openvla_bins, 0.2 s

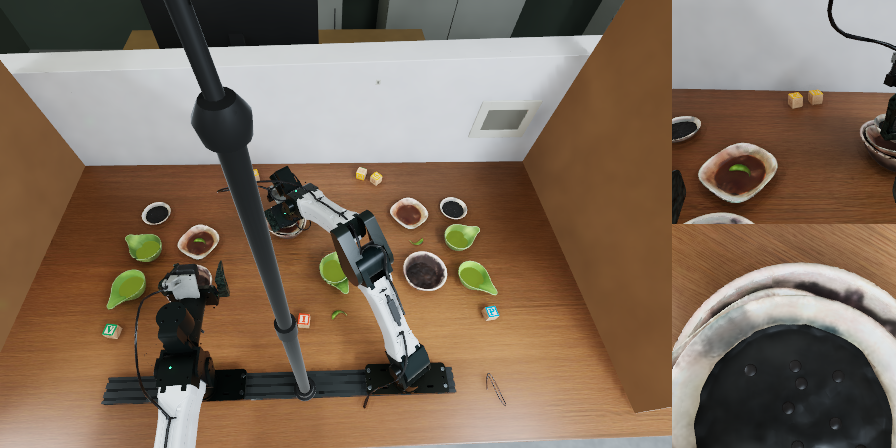R -155 -25 1121, -31 15 94, 83 -43 35, 89. L -334 106 889, -7 -78 62, 100 -6 3, 101. Camera 995, 2 -56 -83

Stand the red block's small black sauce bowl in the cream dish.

128 128 128 129 128 128 193 128 128 128 128 128 128 255
